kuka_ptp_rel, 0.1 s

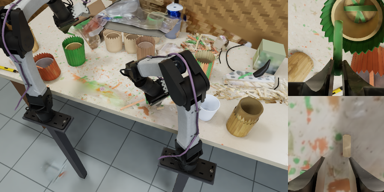R joints 54 102 63 -59 35 115, 227 -121 50, 40 -44 -81, -83 -55 -11, 28. L joints 9 97 93 -65 4 59, 363 387 204, 37 -1 -93, -72 -64 -28, 10. Camera -362 -270 852, 58 21 -79, 34 -94 0

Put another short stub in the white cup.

R: GRIP(28.8)
L: PTP_REL {A1 0.07, A2 0.42, A3 0.09, A4 -0.07, A5 0.12, A6 0.12}
L: GRIP(0.0)
